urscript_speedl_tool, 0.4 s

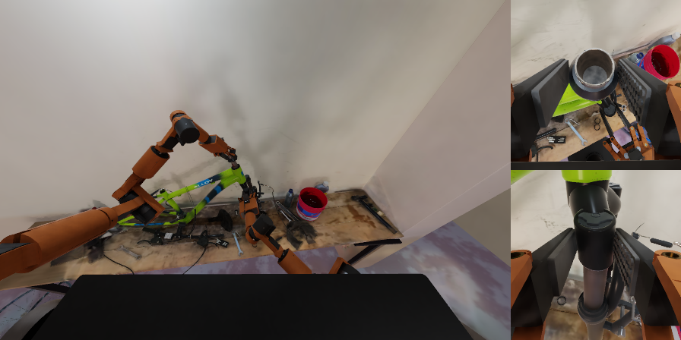R -45 636 525, -12 36 93, 94 -25 21, 32. L -122 437 589, 34 81 48, 94 -24 -25, 44. Base. Camera 1054, 0 66 75, 100 -1 0

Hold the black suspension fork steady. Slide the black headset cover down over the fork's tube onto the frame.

speedl(in_tool([0.000, 0.000, 0.000, 0.00, 0.00, 0.00]), a=5) # right
rq_move(174) # right
speedl(in_tool([-0.041, 0.003, 0.069, 0.00, 0.00, 0.01]), a=5) # left
rq_move(139) # left
set_base([0.000, 0.000, 0.000])
